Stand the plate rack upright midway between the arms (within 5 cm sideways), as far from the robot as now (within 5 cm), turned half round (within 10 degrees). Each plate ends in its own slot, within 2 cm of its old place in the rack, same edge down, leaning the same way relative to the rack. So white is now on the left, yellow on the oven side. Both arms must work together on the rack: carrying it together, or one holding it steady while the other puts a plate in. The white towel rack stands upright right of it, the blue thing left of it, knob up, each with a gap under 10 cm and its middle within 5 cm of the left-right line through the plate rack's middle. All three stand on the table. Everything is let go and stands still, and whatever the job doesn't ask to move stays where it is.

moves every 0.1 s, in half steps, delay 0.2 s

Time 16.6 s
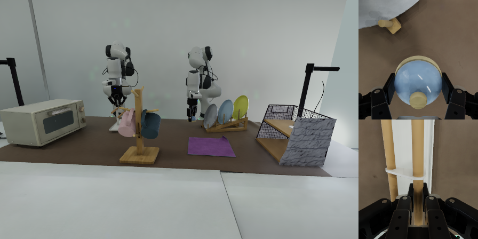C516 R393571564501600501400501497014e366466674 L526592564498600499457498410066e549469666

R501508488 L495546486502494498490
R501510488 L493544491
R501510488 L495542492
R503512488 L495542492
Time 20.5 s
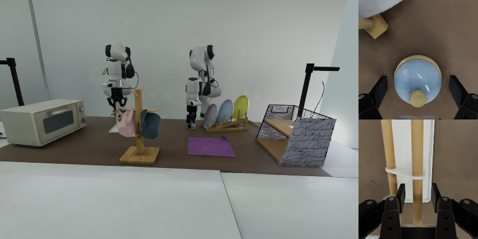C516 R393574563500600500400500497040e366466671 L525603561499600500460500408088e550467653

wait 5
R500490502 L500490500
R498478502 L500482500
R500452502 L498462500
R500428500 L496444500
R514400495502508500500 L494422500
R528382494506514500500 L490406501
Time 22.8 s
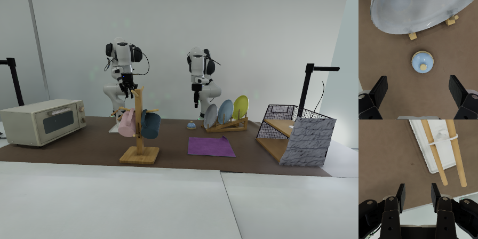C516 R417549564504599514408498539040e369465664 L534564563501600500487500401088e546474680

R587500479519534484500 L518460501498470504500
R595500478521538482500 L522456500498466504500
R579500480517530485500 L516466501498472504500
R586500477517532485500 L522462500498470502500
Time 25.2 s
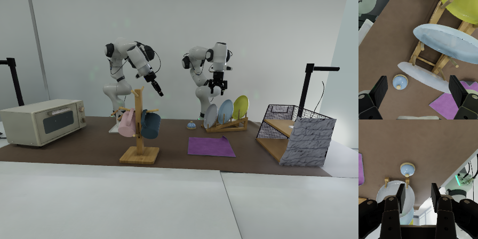C516 R474543559552585513474501597040e374466649 L571545571498600500563501422088e535481684

R533514483503514490500 L524512500500492498500
R529516484503510492500 L518512499
R523516484503508492500 L514510499
R519516484503508492500 L510510497
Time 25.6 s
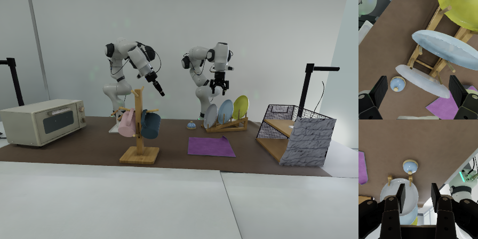C516 R476543559553584511477501597040e374466649 L573545571499600500565501424088e534481684

R517516485503508492500 L510510497
R517516485504506494500 L508510497
R517516485504506494500 L508510497
R515514487504506494500 L508508495
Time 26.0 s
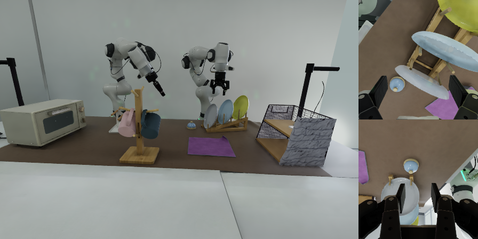C516 R476543559554583511478501598040e374466649 L574545571499600501566501425088e534481683

R511510491504504496500 L507506493
R506504496 L506504496
R500498498 L502502496
R500494498
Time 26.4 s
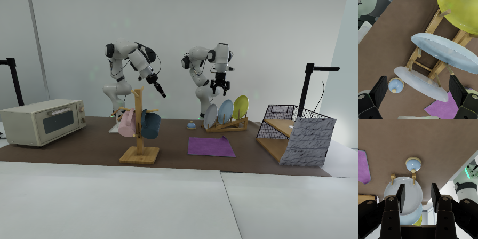C516 R478545557556582511481500598040e375467647 L574546571499600500566501425088e534481683

R500492500
R500492500
R500492500
R500494500
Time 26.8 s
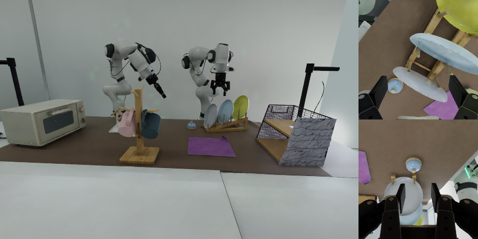C516 R478545557556582511481500598040e375467646 L575546571499600500566500425088e534481683

R498496500
hold
hold
R498500502
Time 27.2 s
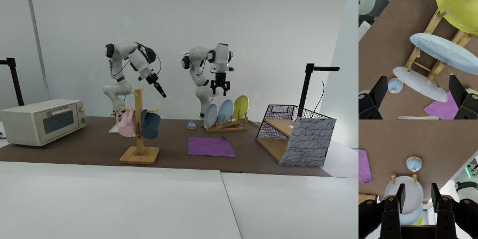C516 R478545557557582511481500598040e375467646 L575546571499600500566500425088e534481683

R498500504
R498500504
R498500504
R498500504
R498500502
R498500502
L500512500500502500460
L500524500500502500460
L500548500500500500460
L500570502500502500474
L496588502500502500490
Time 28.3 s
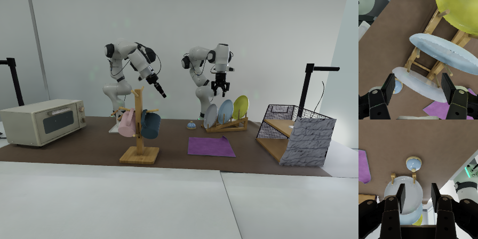C516 R478545557556582511481500598040e375467646 L575549571500600500566500425051e534481683

L492598501
L490596499
L488590499
L488576499
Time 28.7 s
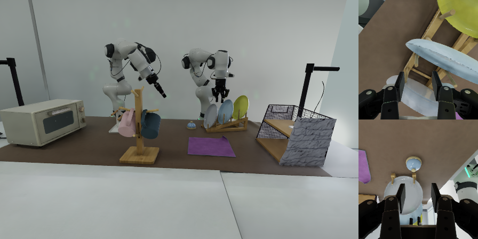C516 R478545557556582511481500598040e375467646 L576560571502600500566499425044e534480683

L488564499
L488554497
L488548497
L488536497
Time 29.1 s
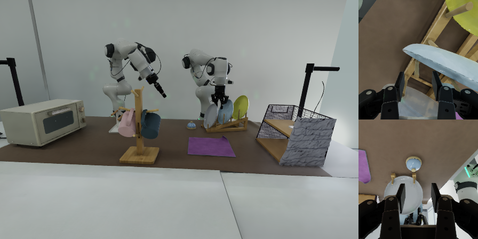C516 R478545557557582511481500598040e375467646 L576570572502600500566499425044e535479682

L488534497
L488532497
L488532497
L488530497
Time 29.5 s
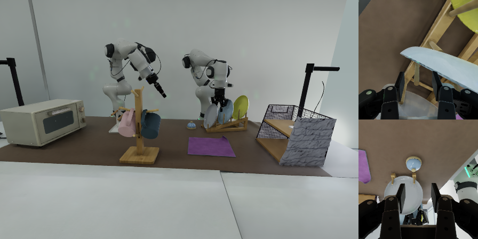C516 R478545557557582511481500598040e375467646 L576575572502600500566499425044e536478681

L488528497
L488528497
L490528497
L490524497
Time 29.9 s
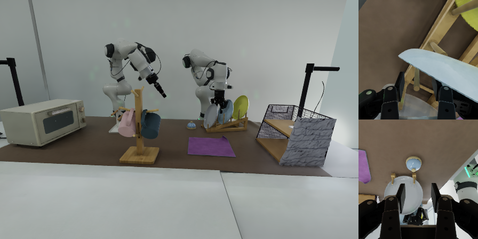C516 R478545557557582511481500598040e375467646 L576578571502600500566499425044e536478680

L490518497
L488512497
L488510497
L488508497
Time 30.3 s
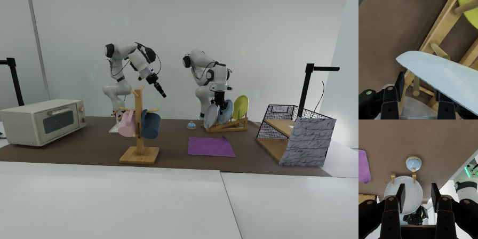C516 R478545557556582511481500598040e375467646 L576579571502600500566499425044e537477679

L492508499
L496506500
hold
hold
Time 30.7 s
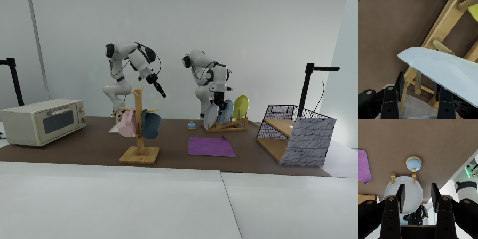C516 R478545557556582511481500598040e375467646 L575580571500600500566500425044e536477679

hold
hold
hold
L500500500500500500460
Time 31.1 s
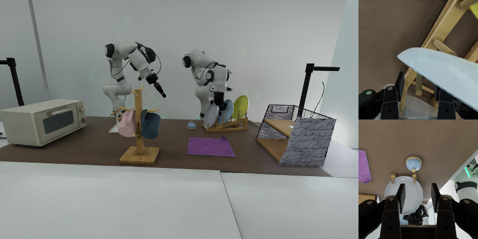C516 R478545557556582511481500598040e375467646 L575580571500600500566500425044e536477679

L500500500500500500460
L500500500500500500460
L502500500500500500474
L500500500500500500490
